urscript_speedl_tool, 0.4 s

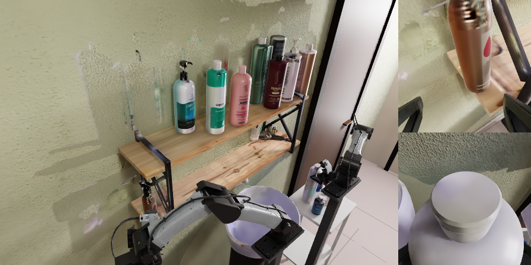R 725 1115 1265, -59 45 67, 76 3 65, 68. L -180 805 630, -26 33 91, 97 10 24, 87. Camera 1325, 0 54 84, 100 -1 0

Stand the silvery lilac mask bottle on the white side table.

speedl(in_tool([-0.080, -0.015, 0.008, -0.07, -0.23, 0.11]), a=5) # right
rq_move(184) # right
speedl(in_tool([0.001, 0.001, 0.001, 0.00, 0.00, 0.00]), a=5) # left
rq_move(26) # left
